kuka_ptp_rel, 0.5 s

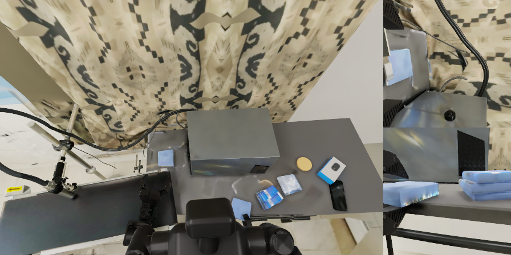R joints 75 -25 15 -116 -105 -22 49, 115 -242 22, 97 13 -21, -21 -2 -98, 45. L joints 48 14 9 -142 14 14 -4, 368 228 145, 95 -16 -28, -16 -99 0, 108. Camera 6 36 1298, 49 -1 -87, -7 -100 -2

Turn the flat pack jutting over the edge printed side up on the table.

R: PTP_REL {A1 5.80, A2 -2.71, A3 -1.93, A4 -6.58, A5 0.84, A6 -0.84, A7 -2.69}
R: GRIP(11.2)
